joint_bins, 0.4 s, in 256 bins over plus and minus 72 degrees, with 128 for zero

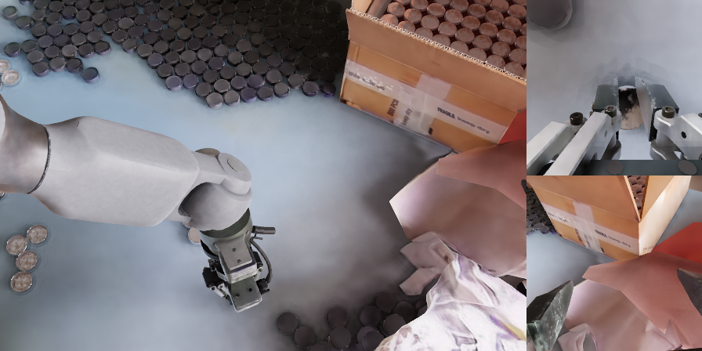R joints -40 -7 0 120 99 -24 12, 532 -321 265, 77 24 -60, 30 -96 0, 88. L joints -44 -68 111 -98 -25 -9 44, 358 92 7, -22 -14 -97, -52 85 0, 16. Camera 114 13 957, 46 8 -89, 17 -99 0

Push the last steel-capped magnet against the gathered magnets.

128 128 128 128 128 128 128 255 130 130 127 140 130 118 133 44
